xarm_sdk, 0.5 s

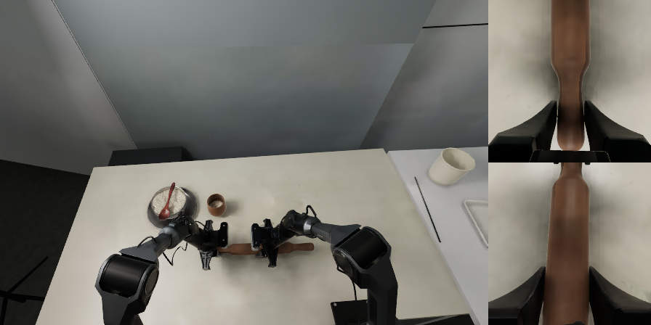R 287 -22 8, -1 49 -87, 100 -1 -2, 41. L 292 123 15, 2 -37 -93, -100 5 -4, 30. Camera -45 33 914, 63 -2 -78, -6 -100 -2
right.set_servo_cartesian([286.9, -21.7, 8.3, -179.0, -29.4, 88.9])
right.set_gripper_position(345)
left.set_servo_cartesian([291.8, 122.8, 15.3, -177.3, -21.3, -93.8])
left.set_gripper_position(251)

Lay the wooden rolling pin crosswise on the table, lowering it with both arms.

right.set_servo_cartesian([286.5, -22.2, -11.4, -179.3, -29.3, 89.0])
right.set_gripper_position(169)
left.set_servo_cartesian([291.1, 125.2, 0.9, -177.1, -21.1, -93.6])
left.set_gripper_position(89)
